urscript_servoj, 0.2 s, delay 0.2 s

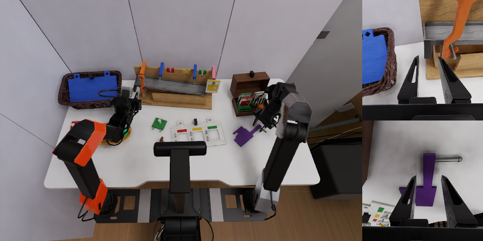R joints -12 122 -94 67 7 40, 322 -380 24, -10 13 -99, -79 -61 0, 37. L joints -21 104 -39 -54 16 3, 449 217 137, 96 -6 -26, -9 -99 -11, 28. Camera -113 -1 855, 50 -1 -87, -1 -100 0
servoj([-0.2087, 2.1279, -1.6384, 1.1776, 0.1304, 0.6951]) # right
rq_move(155) # right
servoj([-0.3748, 1.8154, -0.6772, -0.9405, 0.2843, 0.0530]) # left
rq_move(179) # left

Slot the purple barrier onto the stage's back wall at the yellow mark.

servoj([-0.1992, 2.1201, -1.5563, 1.0985, 0.1288, 0.7022]) # right
rq_move(170) # right
rq_move(178) # left
